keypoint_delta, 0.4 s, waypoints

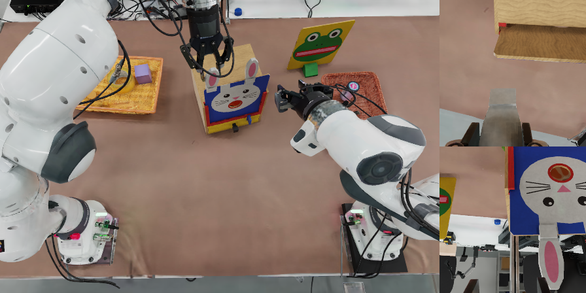R 184 599 399, -21 54 81, -96 2 -27, 53. L -28 599 438, 8 90 -43, 95 6 29, 39. Camera 1034, -1 94 35, 100 1 0

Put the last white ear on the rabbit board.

R501500500503501501495499499 L529513544474491479548499504
